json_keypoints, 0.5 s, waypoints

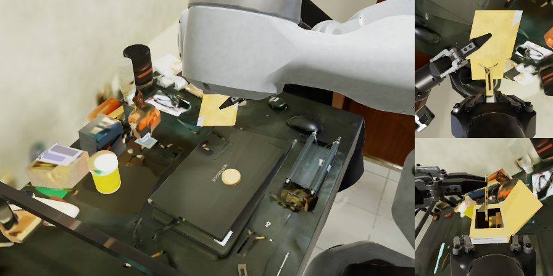R 495 -14 131, 60 65 -47, 24 -71 -66, 64. L 534 -64 220, 27 -71 -65, 90 43 -9, 15. Camera 159 675 771, 35 -63 -70, -87 -49 0
{"right": {"points": [423.5, -91.7, 187.8, 485.1, 15.7, 158.8, 505.5, -44.1, 103.0]}, "left": {"points": [500.8, 20.9, 298.8, 549.2, -56.3, 218.8, 518.1, -71.3, 222.0]}}

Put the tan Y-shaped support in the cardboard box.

{"right": {"points": [423.5, -91.5, 187.7, 490.1, 1.5, 145.3, 500.7, -29.5, 116.5]}, "left": {"points": [492.2, 30.6, 283.4, 534.1, -49.5, 203.8, 516.2, -58.2, 205.7]}}
